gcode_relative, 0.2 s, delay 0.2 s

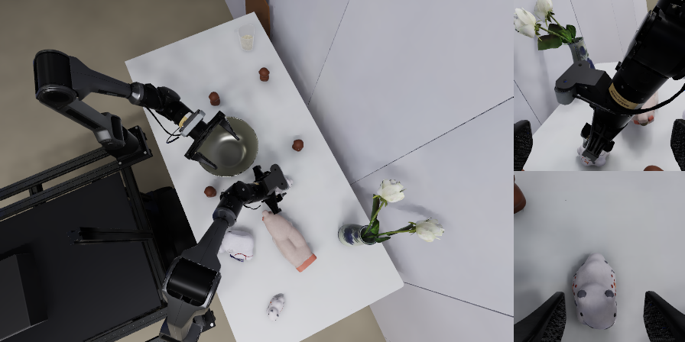R 411 -51 76, 64 -1 -77, 0 -100 1, 53. L 292 81 237, 45 -88 -17, -88 -40 -27, 95. Camera 279 -163 953, 10 21 -97, 91 -41 0

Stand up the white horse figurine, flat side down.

T1 G91 G1 X0.2 Y0.3 Z0.1 A0.0 B0.0 C0.0 S53.5
T2 G91 G1 X0.0 Y0.0 Z0.0 A0.0 B0.0 C0.0 S95.9
